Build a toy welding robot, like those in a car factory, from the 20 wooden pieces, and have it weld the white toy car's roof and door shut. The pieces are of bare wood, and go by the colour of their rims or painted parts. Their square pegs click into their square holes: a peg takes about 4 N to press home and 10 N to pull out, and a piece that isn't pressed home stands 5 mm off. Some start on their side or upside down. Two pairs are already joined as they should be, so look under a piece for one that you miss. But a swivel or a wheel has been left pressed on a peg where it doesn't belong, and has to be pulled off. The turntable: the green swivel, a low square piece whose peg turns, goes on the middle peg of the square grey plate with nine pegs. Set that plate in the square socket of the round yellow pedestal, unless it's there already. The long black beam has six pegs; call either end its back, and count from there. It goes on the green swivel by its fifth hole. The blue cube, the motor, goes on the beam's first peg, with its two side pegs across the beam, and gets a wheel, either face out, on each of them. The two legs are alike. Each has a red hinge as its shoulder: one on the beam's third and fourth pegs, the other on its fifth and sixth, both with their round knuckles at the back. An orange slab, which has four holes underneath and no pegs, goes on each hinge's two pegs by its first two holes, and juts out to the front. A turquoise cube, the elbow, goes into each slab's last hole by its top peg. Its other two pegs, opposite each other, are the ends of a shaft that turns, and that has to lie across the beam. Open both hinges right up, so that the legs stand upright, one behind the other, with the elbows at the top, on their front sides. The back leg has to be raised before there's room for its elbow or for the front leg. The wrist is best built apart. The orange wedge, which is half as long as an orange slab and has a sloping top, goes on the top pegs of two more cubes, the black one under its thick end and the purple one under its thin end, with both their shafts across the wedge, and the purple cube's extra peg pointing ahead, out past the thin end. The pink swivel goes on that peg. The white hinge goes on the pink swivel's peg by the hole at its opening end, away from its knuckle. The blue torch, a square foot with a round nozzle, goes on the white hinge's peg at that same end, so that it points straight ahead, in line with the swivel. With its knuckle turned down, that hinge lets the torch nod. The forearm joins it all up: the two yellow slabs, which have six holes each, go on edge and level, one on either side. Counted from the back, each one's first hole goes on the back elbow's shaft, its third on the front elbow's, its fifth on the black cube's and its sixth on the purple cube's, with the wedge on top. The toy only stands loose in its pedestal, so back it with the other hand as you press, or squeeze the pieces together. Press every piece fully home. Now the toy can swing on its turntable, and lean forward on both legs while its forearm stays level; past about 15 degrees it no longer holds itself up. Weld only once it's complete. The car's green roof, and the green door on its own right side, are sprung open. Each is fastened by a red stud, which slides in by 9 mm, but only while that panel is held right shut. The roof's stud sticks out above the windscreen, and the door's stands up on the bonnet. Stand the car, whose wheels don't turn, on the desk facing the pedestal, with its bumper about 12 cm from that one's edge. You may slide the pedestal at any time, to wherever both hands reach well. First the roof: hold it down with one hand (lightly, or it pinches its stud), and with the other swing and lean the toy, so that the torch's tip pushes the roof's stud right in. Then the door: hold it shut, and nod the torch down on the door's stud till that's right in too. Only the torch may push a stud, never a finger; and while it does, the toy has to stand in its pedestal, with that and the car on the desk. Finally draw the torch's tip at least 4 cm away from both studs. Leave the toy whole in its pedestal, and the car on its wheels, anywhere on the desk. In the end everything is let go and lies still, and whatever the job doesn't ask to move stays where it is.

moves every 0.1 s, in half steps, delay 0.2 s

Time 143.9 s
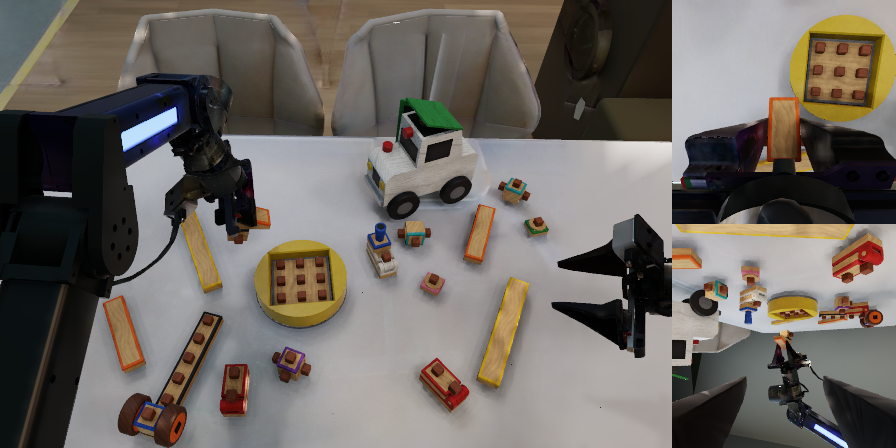C549 R567633343416542534462499408062 L466650386526596512513509401031

L510480467498544512490
L511482465496544512490
L510484467497544510490
L508486469495544507490
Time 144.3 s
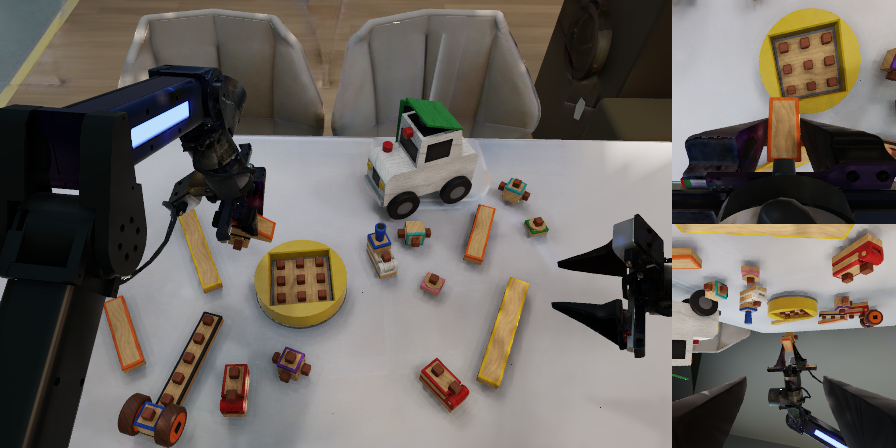C549 R567633343416542534462499408062 L469648380522597504489506401031

L508484469495544507490
L510484467495546507490
L511488463495546505490
L510486467496546503490
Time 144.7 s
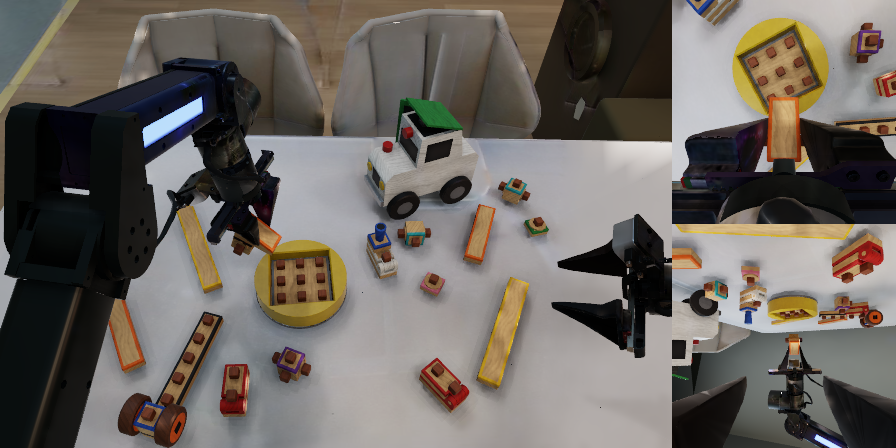C549 R567633343416542534462499408062 L471646373518598495463502407031

L508486469496544503490
L508490467493544505490
L510488467494544503490
L511488465492544503490
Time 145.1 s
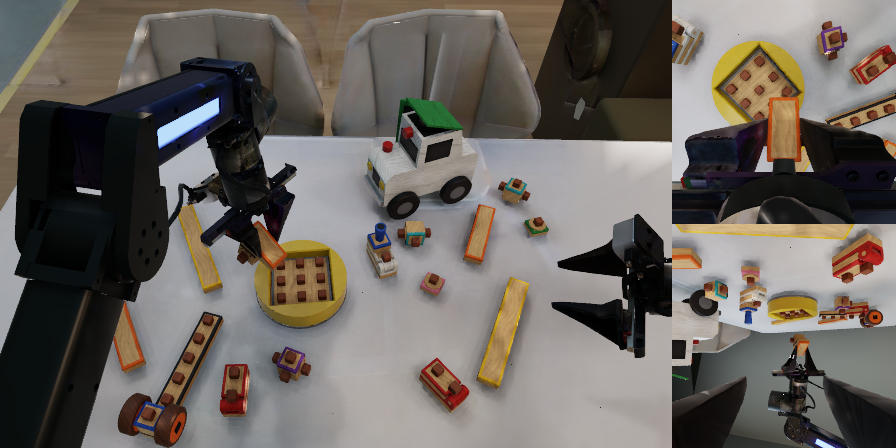C549 R567633343416542534462499408062 L474645365513598485437496423031

L510490467492544501490
L510492467492546501490
L510494469492546499490
L509498465490544499490
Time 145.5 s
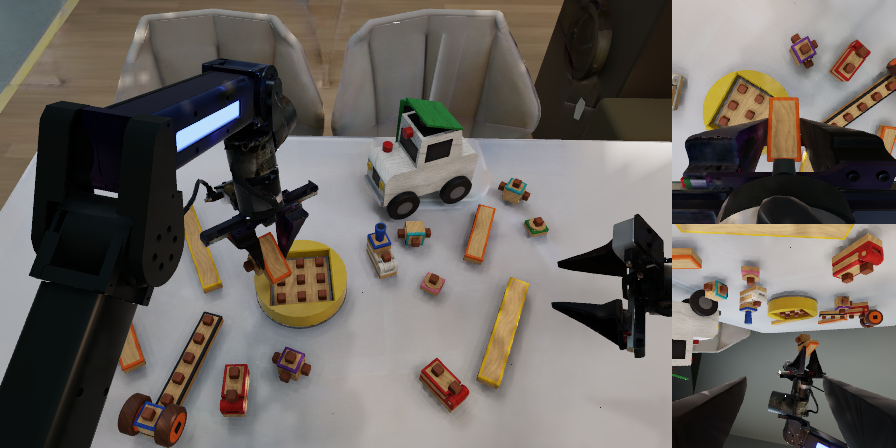C549 R567633343416542534462499408062 L477644358507597477418492443031

L509500463488544498490
L509502461488544500490
L511504465488544498490
L508506467486544498490
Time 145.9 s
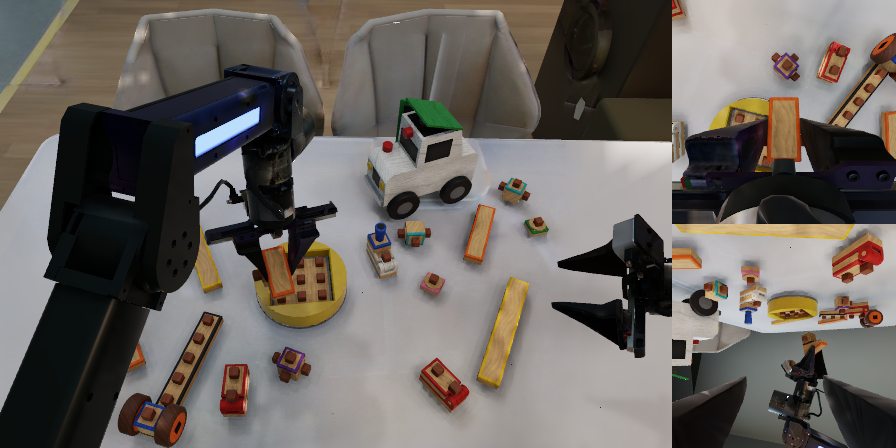C549 R567633343416542534462499408062 L479644352501595470406491468031

L506508467486542496490
L508510467486542496490
L510516469485542494490
L508520467485542494490
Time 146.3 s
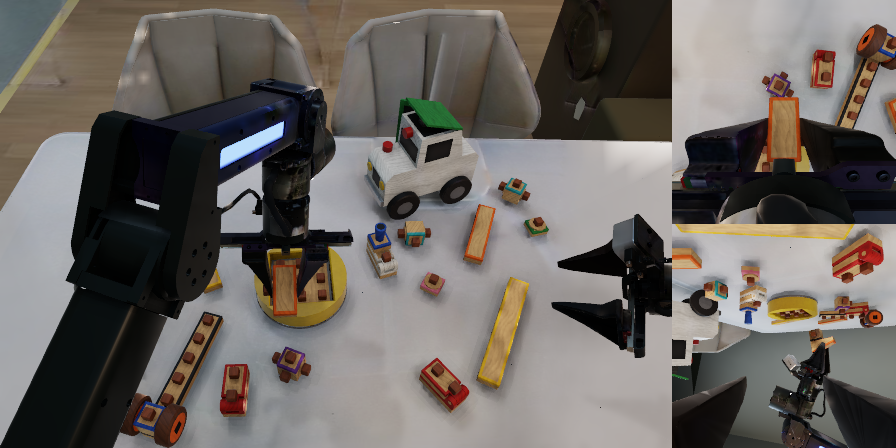C549 R567633343416542534462499408062 L481646345494593463401491494031

L505520474485542494490
L505518480485542494490
L502522484483538494490
L502524486485534494490
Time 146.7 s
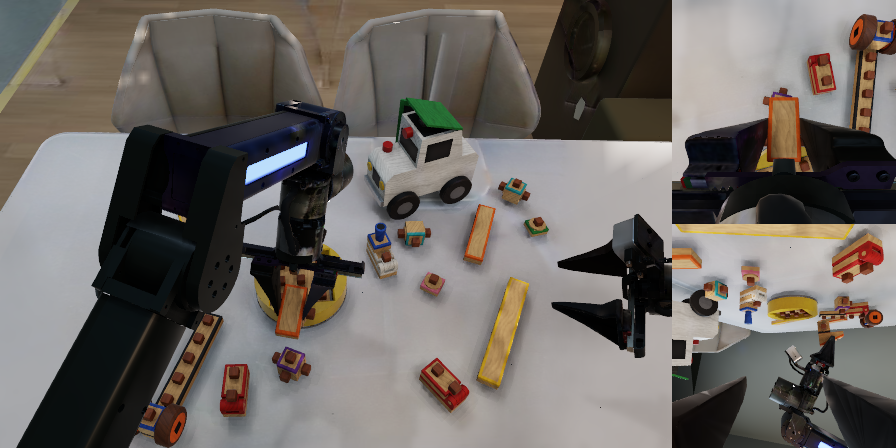C549 R567633343416542534462499408062 L483650340487589457402495521031

L499524490490520497490
L501520494494510497490
L502516500
L502514502
